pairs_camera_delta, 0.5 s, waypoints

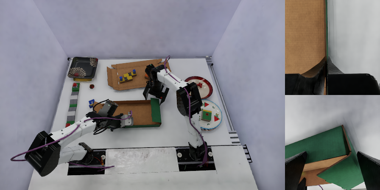R 73 36 1026, -1 55 83, 92 32 -20, 92. L -120 188 945, 62 31 72, 4 90 -43, 2. Camera 953, 1 -51 -86

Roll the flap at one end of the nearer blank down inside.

R: position x=-15 y=+10 z=+1 rotation rx=-3.1 ry=+1.2 rz=+0.0 grip=-1 | L: position x=+0 y=+0 z=+0 rotation rx=+0.0 ry=+0.1 rz=+0.1 grip=-2
